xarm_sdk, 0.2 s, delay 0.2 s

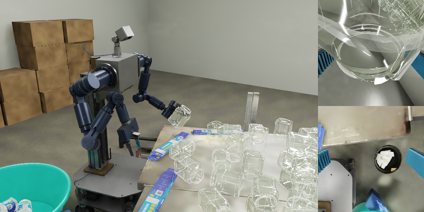R 310 -412 143, 29 4 -96, 4 -100 -3, 92. L 430 199 182, 58 -76 30, 73 31 -61, 84. Camera 918 -1671 909, -33 88 -34, 94 35 0
right.set_servo_cartesian([309.7, -412.2, 142.5, -178.4, -16.8, 2.1])
right.set_gripper_position(846)
left.set_servo_cartesian([429.7, 198.8, 182.4, -63.7, 46.9, -123.0])
left.set_gripper_position(772)

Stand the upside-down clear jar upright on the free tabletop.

right.set_servo_cartesian([309.5, -412.2, 142.4, -178.4, -16.8, 2.1])
left.set_servo_cartesian([386.6, 218.8, 181.1, -42.1, 62.1, -102.7])
left.set_gripper_position(405)
